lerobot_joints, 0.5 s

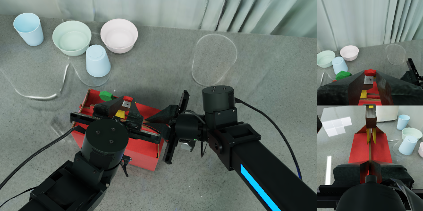R joints 13 107 67 -8 -48 139, 409 -29 202, 26 82 -51, 95 -31 -1, 5. L joints -36 90 61 4 -18 171, 418 18 302, 86 -25 -43, -28 -96 1, 19. Camera 168 6 853, 40 -9 -91, -2 -100 8
{"right_j1.pos": 12.5, "right_j2.pos": 107.1, "right_j3.pos": 67.2, "right_j4.pos": -7.8, "right_j5.pos": -47.9, "right_j6.pos": 139.2, "right_grip.pos": 6, "left_j1.pos": -36.2, "left_j2.pos": 89.7, "left_j3.pos": 60.7, "left_j4.pos": 4.0, "left_j5.pos": -18.2, "left_j6.pos": 171.1, "left_grip.pos": 23}

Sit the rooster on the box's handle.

{"right_j1.pos": 12.5, "right_j2.pos": 107.1, "right_j3.pos": 67.2, "right_j4.pos": -7.8, "right_j5.pos": -47.9, "right_j6.pos": 139.2, "right_grip.pos": 0, "left_j1.pos": -35.4, "left_j2.pos": 89.5, "left_j3.pos": 57.9, "left_j4.pos": 6.7, "left_j5.pos": -15.7, "left_j6.pos": 172.1, "left_grip.pos": 9}
